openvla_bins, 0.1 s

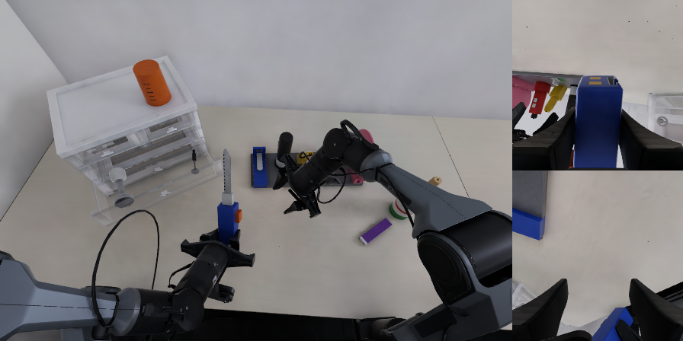R 72 71 640, -45 55 71, 38 83 -40, 63. L -66 154 597, 27 -34 90, -96 -12 24, 37. Camera 709, 1 -53 -85

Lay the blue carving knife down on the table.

124 130 125 119 128 138 165 129 128 127 127 129 128 0
